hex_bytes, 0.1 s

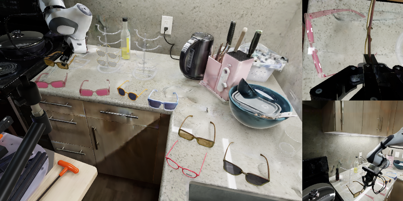R -438 518 932, -50 85 16, 15 -10 98, 5. Camera 613, 3 63 78, 100 -5 0

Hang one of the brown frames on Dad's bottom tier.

7FB82680A7E98007EBFFF
